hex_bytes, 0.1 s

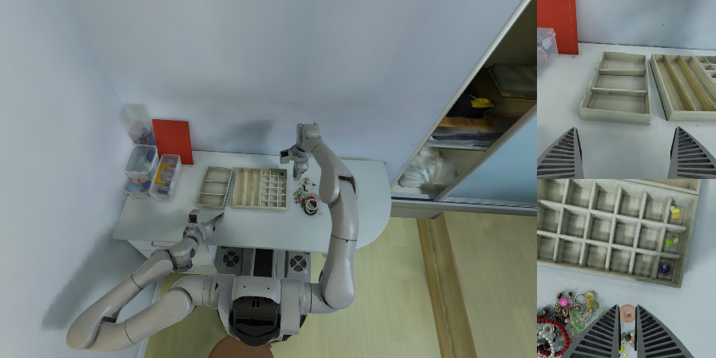R 150 1159 766, -4 100 1, -11 -1 99, 19. L -255 1152 557, 9 63 77, 100 -7 -6, 119. Camera 1220, 1 84 55, 100 -1 0

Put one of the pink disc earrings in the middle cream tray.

8768147FA8027F7800DDE80080080080080080001D
